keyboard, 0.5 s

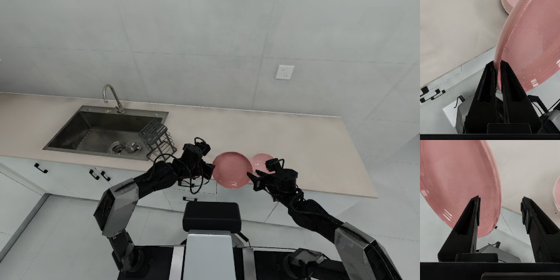R 162 661 378, -47 41 78, 88 29 38, 38. L -5 660 411, 60 62 50, 75 -22 -63, 5. Camera 903, -2 76 64, 100 2 0

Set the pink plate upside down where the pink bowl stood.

R> d4 r47 s25 i20 q10 l9 L> d11 r16 w13 i12 e5 l2 x5
